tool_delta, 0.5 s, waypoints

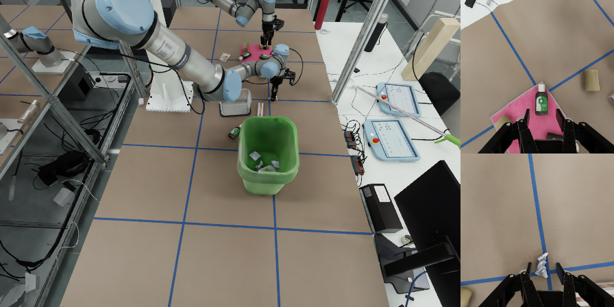R 256 1000 1111, 0 100 -1, -21 -1 -98, 59. L 245 916 1518, 9 99 -6, -57 0 -82, 61. Camera 1021, -1 82 57, 100 1 0

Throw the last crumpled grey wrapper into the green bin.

R498496507500500499460 L500500500500500500499
